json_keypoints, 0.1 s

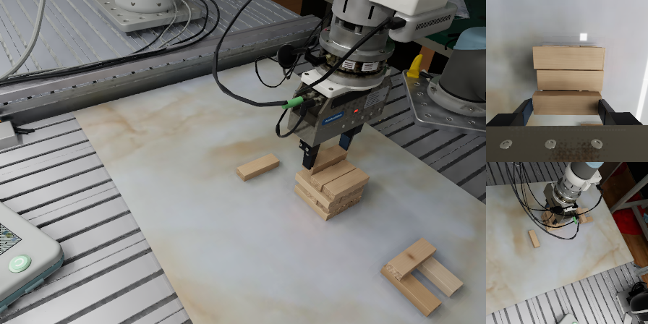R 464 25 73, 0 0 -100, 100 1 0, 74. Camera 836 300 443, -46 -59 -67, -82 57 6
{"arm": {"points": [464.3, 25.2, 193.1, 416.7, 24.6, 73.2, 511.1, 25.9, 72.9]}}

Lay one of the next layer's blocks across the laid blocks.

{"arm": {"points": [464.4, 37.1, 227.1, 420.1, 36.4, 107.1, 509.0, 37.8, 107.1]}}
